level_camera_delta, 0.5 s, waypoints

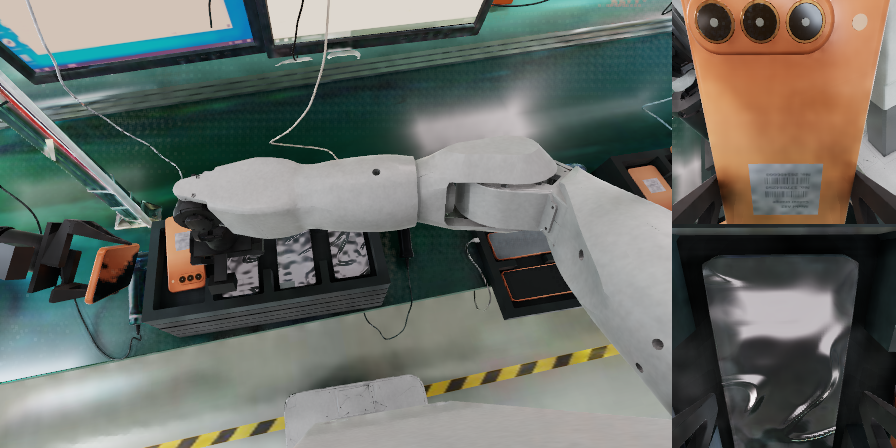R -214 639 252, -1 100 -1, -99 -1 -15, 89. L -354 496 176, 93 35 -8, -22 36 -91, 75. Base. Head -9 63. Camera 803, -1 89 45, 100 1 0

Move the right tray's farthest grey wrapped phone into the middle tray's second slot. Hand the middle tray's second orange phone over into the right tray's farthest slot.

R502444492496500502501 L500500500500500500459 B500500500
